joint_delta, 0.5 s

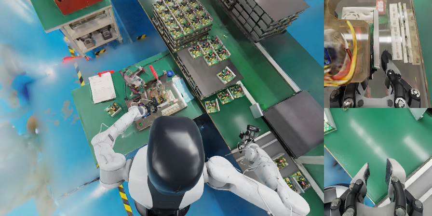R joints -22 31 -20 -110 0 1 -6, 250 -602 213, 71 -18 -68, -24 -97 0, 31. L joints 52 -58 -30 -74 55 -22 -7, 471 57 113, 43 -73 -53, -87 -50 -1, 15. Camera 77 23 1299, 31 0 -95, 3 -100 1

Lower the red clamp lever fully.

R492489514486456474505501 L529577488427484498507545
